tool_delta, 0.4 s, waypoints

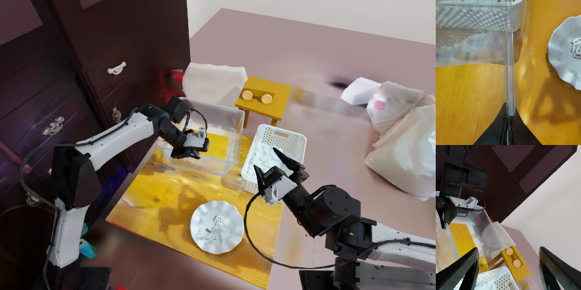R 139 453 335, -50 -8 86, 63 -72 30, 65. L -53 645 494, 57 82 1, -18 13 -97, 3. Camera 812, 3 76 65, 100 -3 0

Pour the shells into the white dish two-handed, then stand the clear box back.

R500500500500500500501 L511494488499512503497
